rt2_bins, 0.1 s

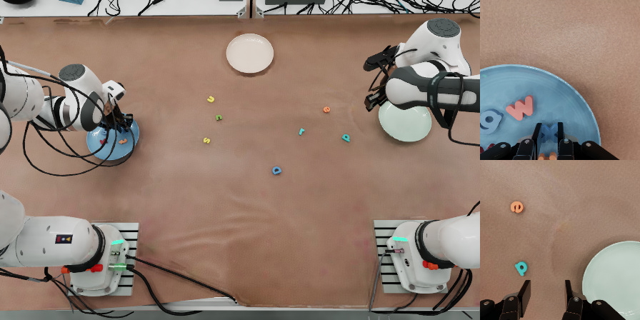R 442 -404 154, 0 1 -100, 41 -91 -1, 44. L 427 505 26, -1 0 -100, 11 -99 0, 22. Camera -36 52 1027, 32 1 -95, -1 -100 -1

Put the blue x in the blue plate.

0 128 128 128 128 128 128 129 128 128 128 128 128 127 245
